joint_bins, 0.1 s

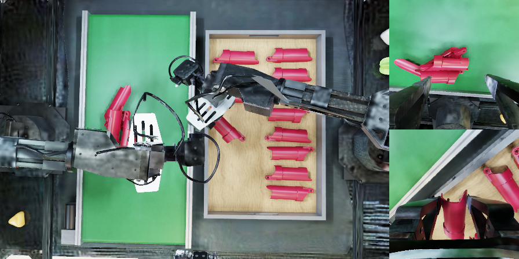R joints -17 20 -2 15 71 21, 68 -22 102, -23 8 -97, 72 -66 -23, 37. L joints -3 4 4 4 90 -9, -9 128 190, 8 14 -99, -99 -6 -9, 64. Camera 10 -1 885, 3 3 -100, 2 -100 -3

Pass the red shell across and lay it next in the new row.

129 129 127 124 131 120 2 128 123 134 129 124 114 252
